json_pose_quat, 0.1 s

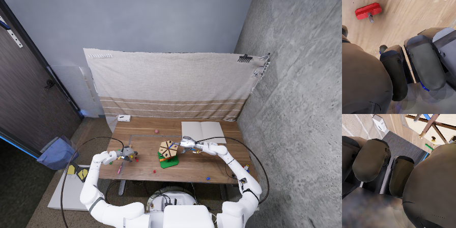R 528 -11 270, 14 51 -85, -54 -68 -49, 92, tips -25 -114 238, -28 -219 239, 4 -138 136, 28 -137 128, 36 -151 114. L 516 397 102, 1 0 -100, 89 -46 1, 55, tips -61 136 223, -58 200 224, -24 140 124, -1 144 121, 16 150 113. Camera -42 73 1317, 67 -2 -74, -2 -100 1
{"right": {"position": [0.528, -0.011, 0.270], "rotation": [0.273, -0.917, 0.290, 0.012], "gripper": 0.092, "thumb": [-0.025, -0.114, 0.238], "index": [-0.028, -0.219, 0.239], "middle": [0.004, -0.138, 0.136], "ring": [0.028, -0.137, 0.128], "little": [0.036, -0.151, 0.114]}, "left": {"position": [0.516, 0.397, 0.102], "rotation": [0.003, 0.855, 0.519, 0.002], "gripper": 0.055, "thumb": [-0.061, 0.136, 0.223], "index": [-0.058, 0.200, 0.224], "middle": [-0.024, 0.140, 0.124], "ring": [-0.001, 0.144, 0.121], "little": [0.016, 0.150, 0.113]}}

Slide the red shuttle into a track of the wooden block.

{"right": {"rotation": [0.274, -0.917, 0.291, 0.012], "gripper": 0.094, "thumb": [-0.025, -0.115, 0.238]}, "left": {"position": [0.515, 0.405, 0.095], "rotation": [0.006, 0.852, 0.523, 0.004], "gripper": 0.058, "thumb": [-0.061, 0.137, 0.223]}}
